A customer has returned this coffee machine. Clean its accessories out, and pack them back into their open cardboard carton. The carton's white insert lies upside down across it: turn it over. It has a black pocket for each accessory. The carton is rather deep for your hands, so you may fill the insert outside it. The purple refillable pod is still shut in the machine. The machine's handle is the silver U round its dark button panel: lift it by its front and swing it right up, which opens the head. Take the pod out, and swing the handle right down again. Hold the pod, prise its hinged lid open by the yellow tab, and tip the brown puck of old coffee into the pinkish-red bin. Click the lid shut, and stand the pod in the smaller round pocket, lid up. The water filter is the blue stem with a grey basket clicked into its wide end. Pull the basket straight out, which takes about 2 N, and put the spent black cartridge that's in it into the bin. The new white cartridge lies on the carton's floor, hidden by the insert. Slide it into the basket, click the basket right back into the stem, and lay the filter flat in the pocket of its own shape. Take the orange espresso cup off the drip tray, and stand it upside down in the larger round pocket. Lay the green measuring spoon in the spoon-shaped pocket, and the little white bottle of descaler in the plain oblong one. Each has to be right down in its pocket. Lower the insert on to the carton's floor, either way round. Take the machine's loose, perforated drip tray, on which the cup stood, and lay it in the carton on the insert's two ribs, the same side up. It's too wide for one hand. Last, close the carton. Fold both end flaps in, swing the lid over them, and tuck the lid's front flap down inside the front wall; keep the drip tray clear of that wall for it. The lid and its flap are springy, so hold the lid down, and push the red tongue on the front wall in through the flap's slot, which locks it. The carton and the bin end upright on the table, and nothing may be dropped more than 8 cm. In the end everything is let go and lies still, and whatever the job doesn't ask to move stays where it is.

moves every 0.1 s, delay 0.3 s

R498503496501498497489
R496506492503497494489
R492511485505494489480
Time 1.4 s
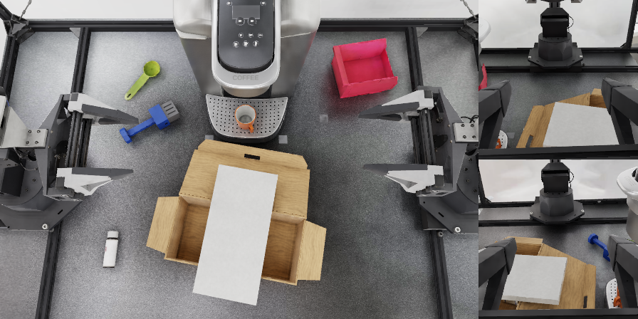C574 R542625294400501502502503600072 L462627294600497500500496400072

R489511479507492486485
R488512475509491484486
R488512475509490483492
R487512475510491483500
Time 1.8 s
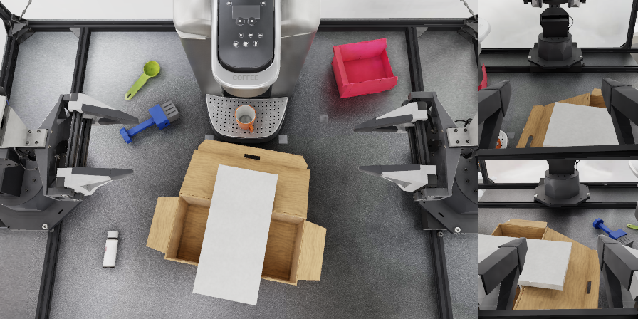C574 R540631291401514497497500600048 L462627294600497500500496400072

R487511476511491483500
R488512476512491484500
R488511476512491484500
R488510476512492485500
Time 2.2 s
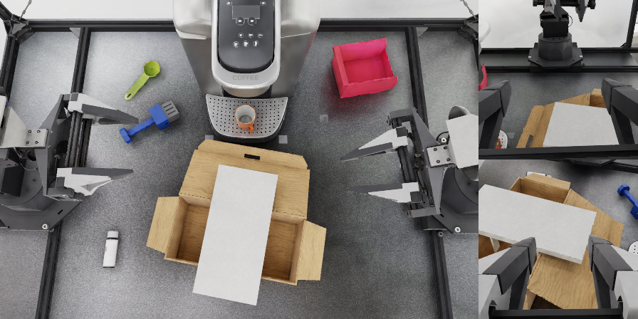C574 R537638282408537488484491598040 L462627294600497500500496400072

R488510476514492485500
R487509476515493487500
R487510476516494487500
R488509476517495488500
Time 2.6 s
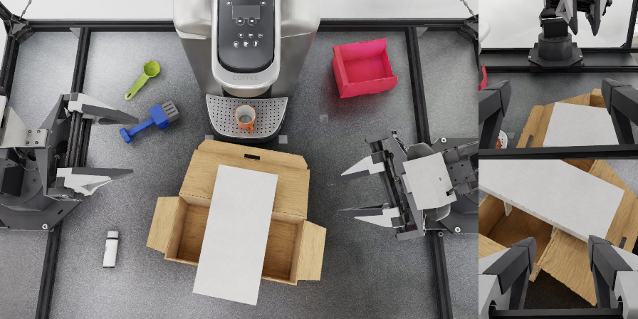C574 R533645274420558487471481594040 L462627294600497500500496400072

R488509476518495489500
R488508477518496492500
R487508477519497493500
R487508477520498495500
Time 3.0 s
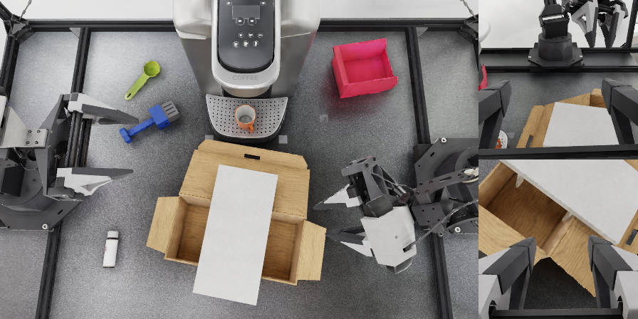C574 R530652266433574496460468586040 L462627294600497500500496400072

R487507477521498496500
R487507477522498498500
R487506478522499500500
R487505478521500502500
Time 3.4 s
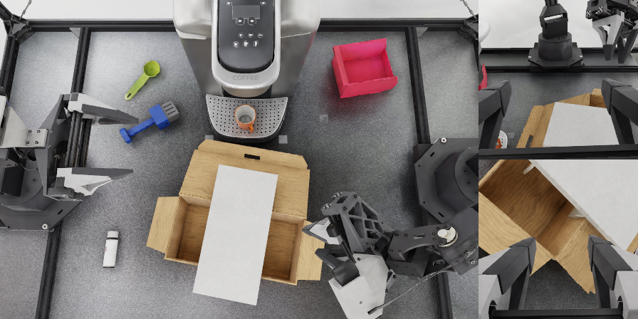C574 R526658259441580514454452575040 L462627294600497500500496400072

R487505479521501503500
R487503479521501506500
R487503479521501507500
R487502479521502509500
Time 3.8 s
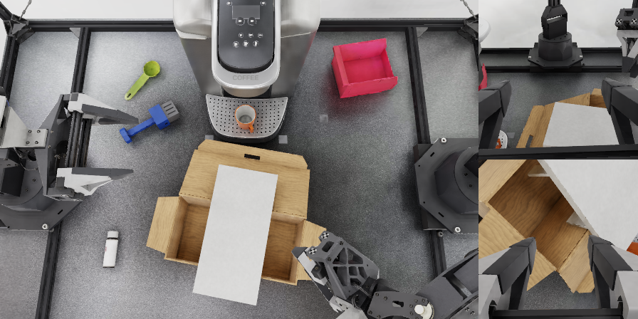C574 R522665252443574535452435559040 L462627294600497500500496400072

R487502480520502510500
R488501480519502512500
R487500480518502514500
R487499480518503516500
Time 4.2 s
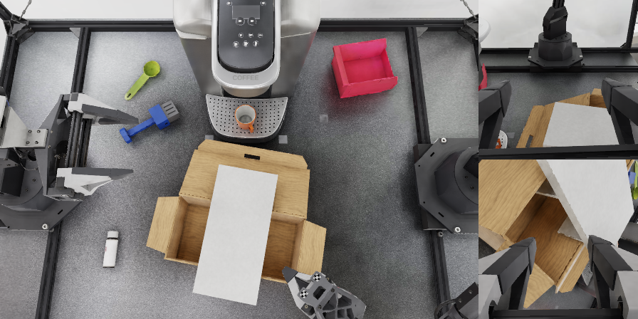C574 R519670246440558555458419540040 L462627294600497500500496400072

R487499480517503517500
R487498483514503518500
R488496486512502517500
R490493489509502514500
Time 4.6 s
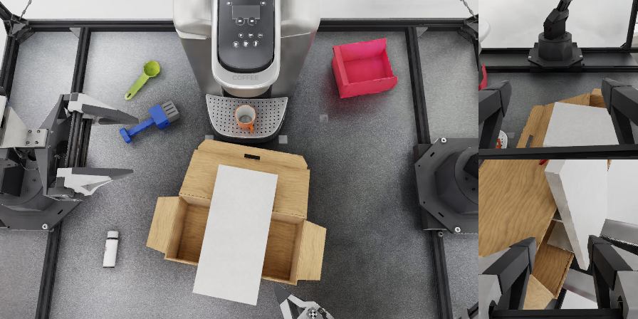C574 R514676240435534568471406519040 L462627294600497500500496400072

R491491491506502513500
R492490492504502512500
R493489493503502511500
R493488494503502511500
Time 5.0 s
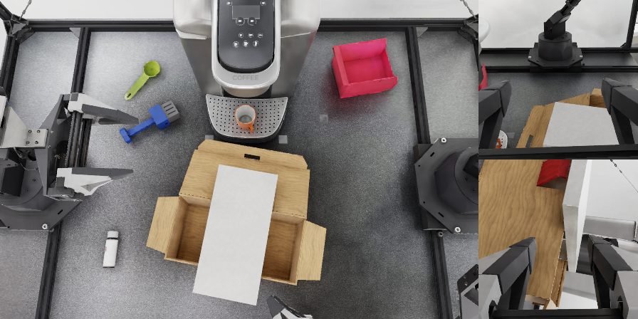C574 R511680237434515574484401506040 L462627294600497500500496400072

R494487496501501510500
R494487496501501510500
R493487496502502510500
R494486498501502509500
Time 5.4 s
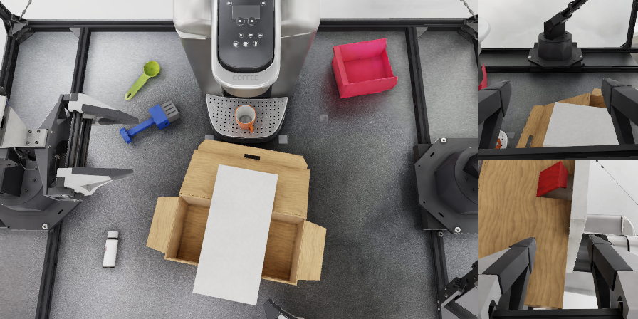C574 R509682236434505575492400500040 L462627294600497500500496400072

R496484499499501507500
R497482500498501505500
R497482500498501505500
R497482500498501505500
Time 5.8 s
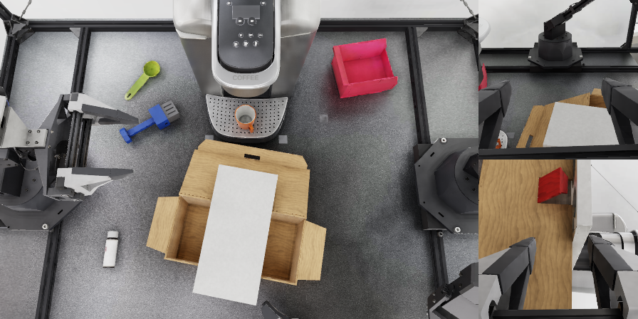C574 R508683235435499576497400496040 L462627294600497500500496400072

R497483500498501504500
R497485499498500503500
R498487499498500503500
R499489499498500502500
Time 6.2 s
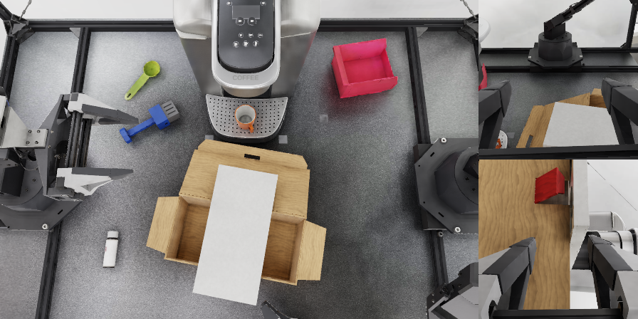C574 R508682235435498576499400496040 L462627294600497500500496400072

R499493500
R500496500
hold
hold
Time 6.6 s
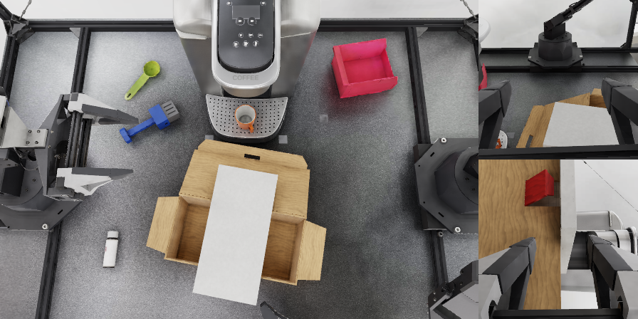C574 R507679235435498576501400498040 L462627294600497500500496400072

hold
R495500505
R491501509500499499500
R487500513
R487501516
R488501515
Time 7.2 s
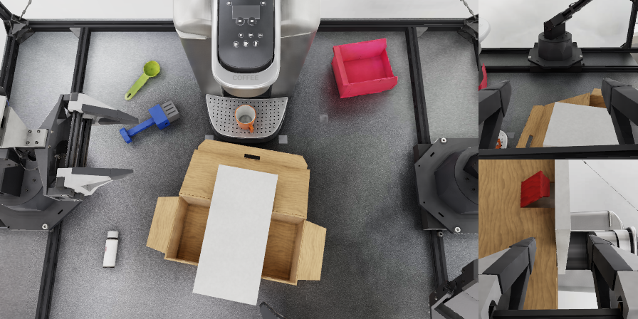C574 R506678235435498576501400499040 L462627294600497500500496400072

R490502513
R495502508
R498503504
R500502501501499500466
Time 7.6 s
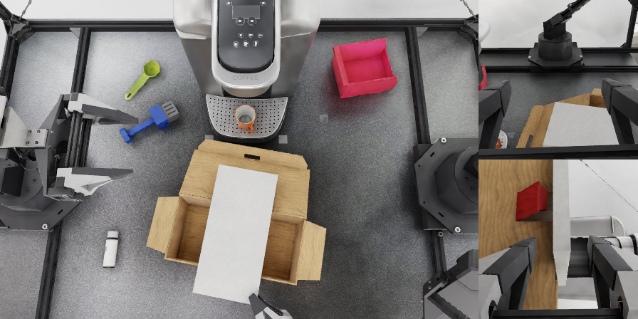C574 R501678240435499576501400499040 L462627294600497500500496400072

R501502500500499500466
R501502500501500499480
R501503500501500499494
R501502500501500499494
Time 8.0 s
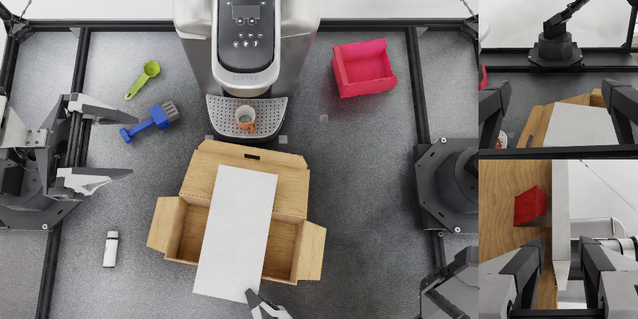C574 R501678241435499576501400499013 L462627294600497500500496400072

R501502500501500499494
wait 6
R500492500
R500483500
R500469500
R500457500
R500459500
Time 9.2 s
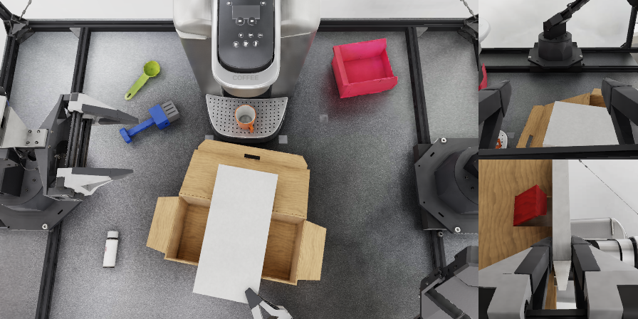C574 R501677241435499576499400497013 L462627294600497500500496400072

R500459499 L500502500498500502495
R500457499 L501503501496499503495
R499455499499499503490 L501502501495499503500
R499453499499499503490 L502504501492499506491
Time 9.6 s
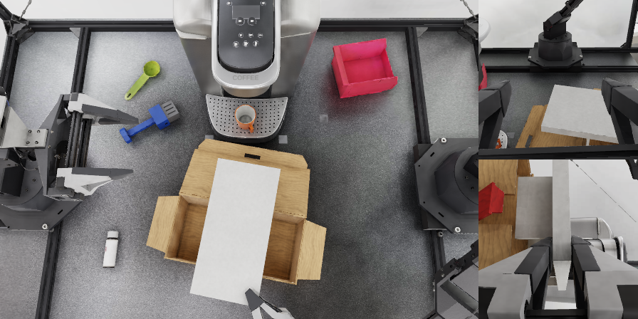C574 R501666242435499576498400498013 L462627294600498500500495400070

R499452499499499503490 L503505501489499509491
R499460498499499503490 L503501501491499507495
R499466498498499503490 L503501502490498508493
R499470497498499503490 L504503504487497510494
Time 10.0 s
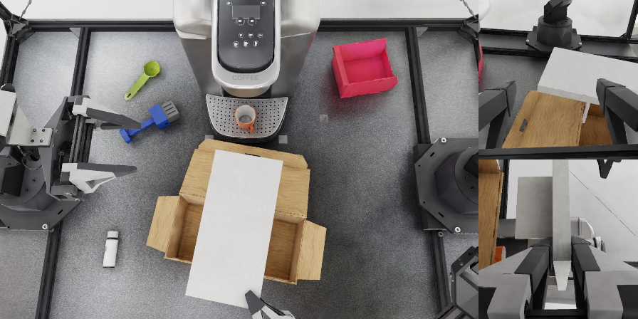C574 R501653242435499576498400497013 L462631294600507501502485401059

R499477497513500486490 L504505504485496512492
R499484497528500470490 L504505504484496512494
R499489497535500461490 L504505504485495513495
R499489497536500459490 L505504503486494513500
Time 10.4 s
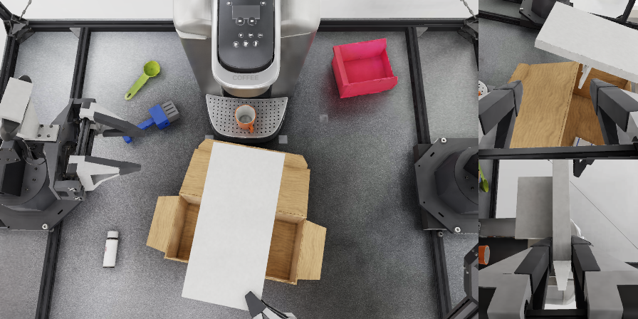C574 R501645242435499576491401491013 L463635295598521501507470405051

R499490497537500458490 L505505504488494514500
R499489497537500458490 L505504504490494514500
R499490497537500458490 L504504504489494514500
R499489497536500459490 L504504504488493513500
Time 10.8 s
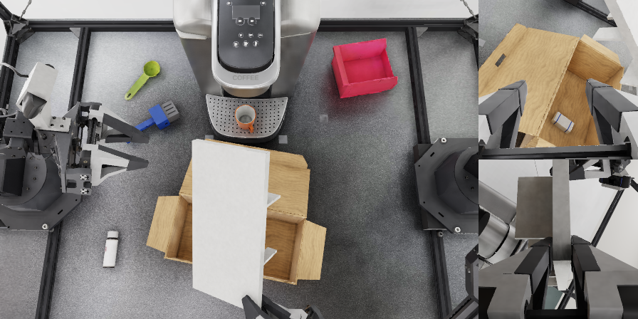C574 R502645243435499576441437449013 L464640296592539501521453415047

R499490497536500459490 L504504505488492513500
R499490497537500458490 L504504505489491513500
R499491497537500458490 L504504505489490514500
R499492497537500458490 L505503505489491514500
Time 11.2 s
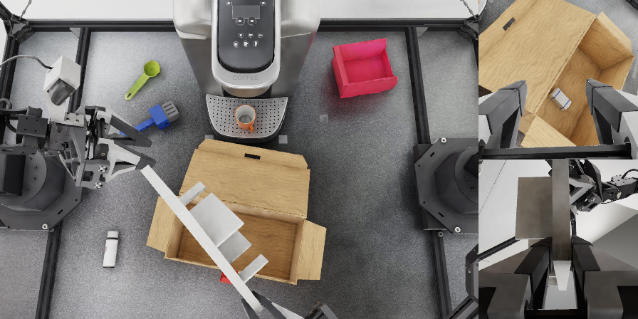C574 R502644243435499576424510435013 L465644296583556501538446425047

R499492497538500458490 L504503505490491514500
R499492497538500457490 L504503506490489514500
R499493497538500457490 L504502505491489514500
R498494497538500457490 L504503505492489514500
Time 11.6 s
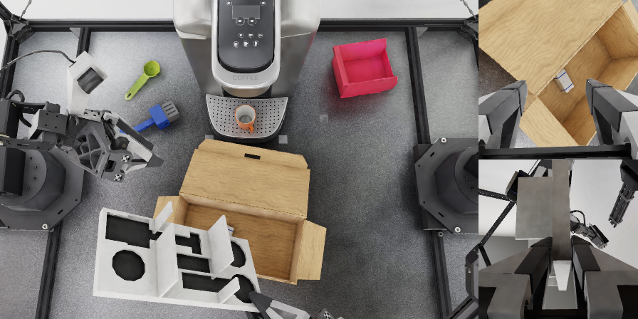C574 R502643243435499576451577459013 L465648297570572501557445439047

R506494490524498474490 L505503504492489514500
R514496483509496491490 L506503503492489514500
R524498474502493499490 L511504495494490513500
R530498469501492500490 L516506487496491512500
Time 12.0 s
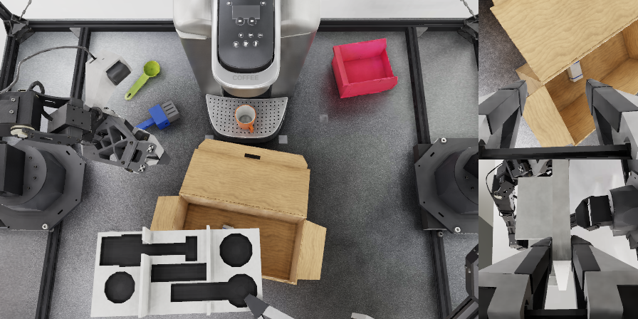C574 R502642243435499576498600500013 L466653297553585500576452455047

R530499469500492500490 L518505483497495510500
R528499473500493500490 L521505477498497509500
R527499475499494500490 L524506475499497508500
R527499476499494501490 L526507471500497508500
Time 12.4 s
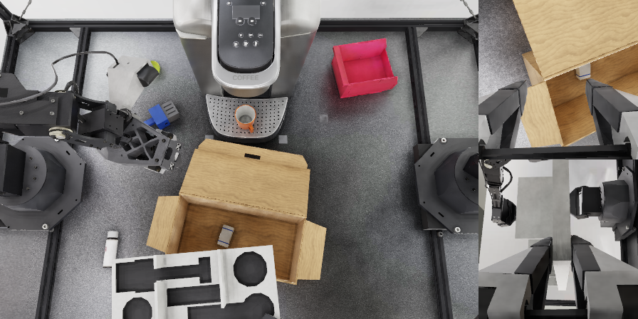C574 R511643234429498570499600502013 L470657294537593499588465468047

R519498483500495501490 L518501479500499504500
R514498487500496501490 L518501480500499504500
R511498490 L522502477500497505500
R511498490499497500490 L526505471500497506500
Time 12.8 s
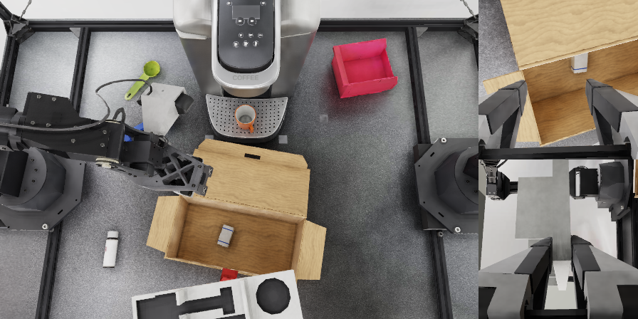C574 R519643226424498565499600501013 L477663285525597499593476472047

R509498491 L518500478500499504500
R506498494 L518499479500499504500
R502497497 L522500477499497505500
R501497498 L525503472499497506500
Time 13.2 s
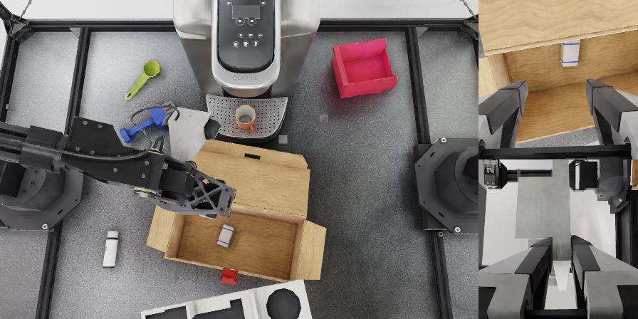C574 R523644223423499564499600501013 L483667277516599500596485476047

R501497498 L517498478499499503500
R501497498 L517501479499499503500
R501497498 L520505478499497504500
R500499499 L521509475499497505500
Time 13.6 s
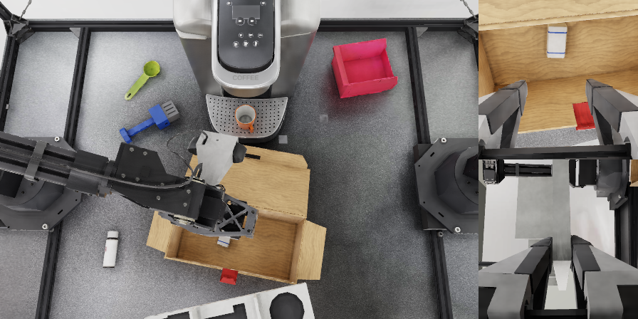C574 R523644223423499563499600501013 L490672269506600500598494479047

L515511481
L509510489
L506507495
L505504497
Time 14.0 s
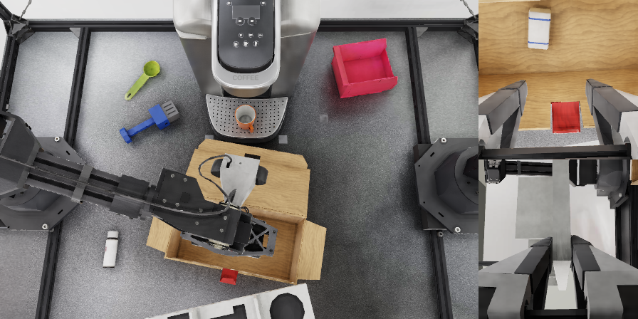C574 R523643223422499563499600501013 L495679262498600500598502482047

L502503497500500499500
hold
L500497498
L501496499
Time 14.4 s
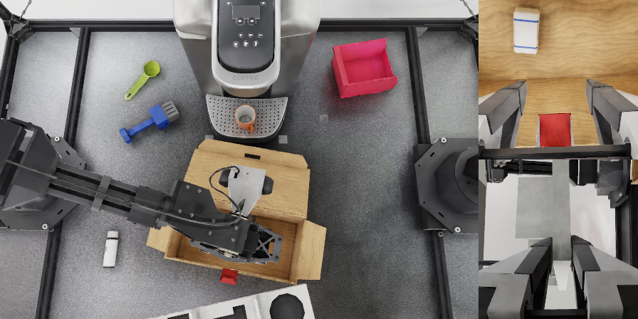C574 R523643223422499563499600501013 L497685261498600499598502483047

L501496499
L500497499
L500498499
L500497499
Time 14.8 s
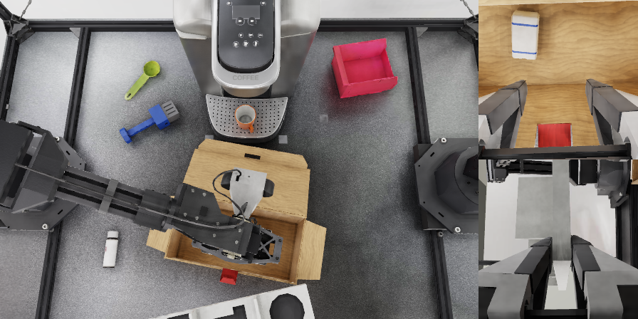C574 R523643223422499563499600501013 L497688261498600500598502483047

L499494499
L499491499
L500489499
L499489499
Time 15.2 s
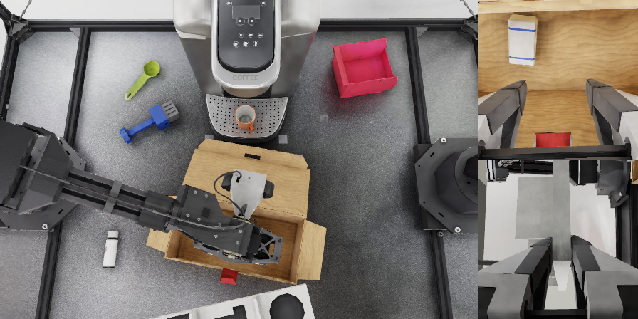C574 R523643223422499563499600501013 L497691261498600500598502483047

L499489499
L500490499
L501490499
L501492500
L501494500
